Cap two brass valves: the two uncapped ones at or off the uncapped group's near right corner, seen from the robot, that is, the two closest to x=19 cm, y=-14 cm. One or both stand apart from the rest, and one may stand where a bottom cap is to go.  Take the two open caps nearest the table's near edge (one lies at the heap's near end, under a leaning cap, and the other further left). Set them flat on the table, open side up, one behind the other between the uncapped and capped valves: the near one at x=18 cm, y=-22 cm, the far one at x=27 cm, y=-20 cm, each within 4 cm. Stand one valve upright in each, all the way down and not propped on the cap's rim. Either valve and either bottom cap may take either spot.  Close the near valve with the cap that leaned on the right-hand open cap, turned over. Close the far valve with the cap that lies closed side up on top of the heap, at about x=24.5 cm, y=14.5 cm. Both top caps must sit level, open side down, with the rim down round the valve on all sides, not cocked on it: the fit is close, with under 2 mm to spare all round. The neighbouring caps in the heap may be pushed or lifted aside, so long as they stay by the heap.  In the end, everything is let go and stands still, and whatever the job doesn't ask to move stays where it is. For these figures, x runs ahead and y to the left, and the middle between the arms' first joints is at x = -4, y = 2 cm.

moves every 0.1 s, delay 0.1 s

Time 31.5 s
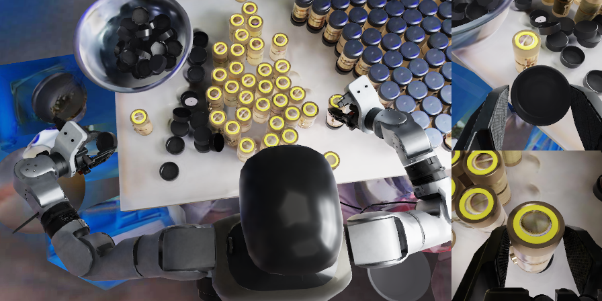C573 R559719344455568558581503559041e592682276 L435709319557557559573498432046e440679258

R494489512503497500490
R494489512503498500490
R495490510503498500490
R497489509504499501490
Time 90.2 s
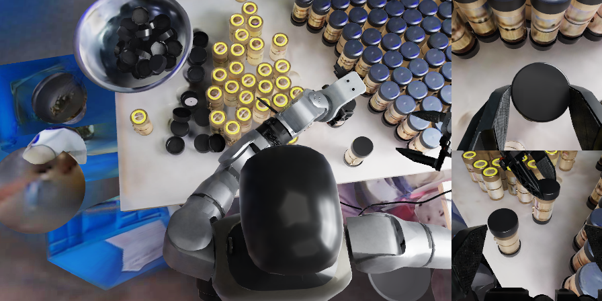C573 R587699320421544543548501588082e599669263 L566716342564570533546500411042e505679298

L498505499496499503490
L498504499497500502490
L498503499
L498503499
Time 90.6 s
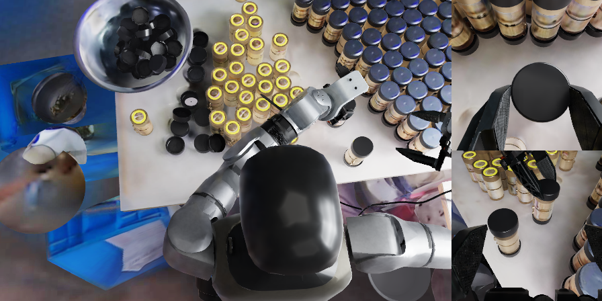C573 R587699320421544543548501588082e599669263 L566716342561572532546500411042e506676298

L499503499
L499503499
L498503499
L498503499
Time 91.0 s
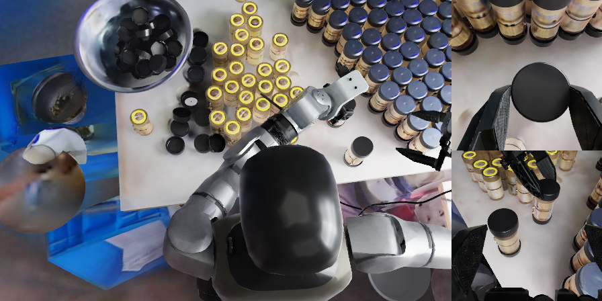C573 R587699320421544543548501588082e599669263 L566716342561572532546500411042e507676298

L499503499
L499502500
L499502500
L499502499
